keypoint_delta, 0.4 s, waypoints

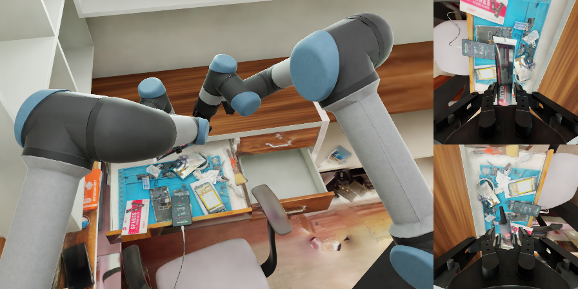R -70 929 841, -32 94 -8, 25 0 -97, 46. L -144 982 822, 17 98 6, -34 0 94, 33. Camera 1431, 0 77 64, 100 0 0

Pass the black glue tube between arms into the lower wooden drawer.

R500500500499500504501500496 L513481502520499468494500529
